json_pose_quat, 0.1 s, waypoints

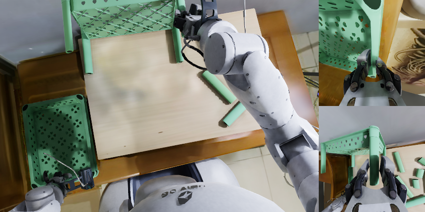R 523 -99 460, 72 20 -67, -6 -94 -34, 30. L 176 378 64, 23 0 -97, -97 1 -23, 4. Camera 201 27 1153, 15 -3 -99, -20 -98 0
{"right": {"position": [0.523, -0.099, 0.460], "rotation": [0.150, -0.908, 0.095, -0.379], "gripper": 0.030}, "left": {"position": [0.176, 0.378, 0.064], "rotation": [0.083, -0.700, 0.705, -0.084], "gripper": 0.004}}

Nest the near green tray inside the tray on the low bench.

{"right": {"rotation": [0.151, -0.908, 0.095, -0.380], "gripper": 0.000}, "left": {"position": [0.177, 0.378, 0.064], "rotation": [0.082, -0.703, 0.702, -0.083], "gripper": 0.000}}
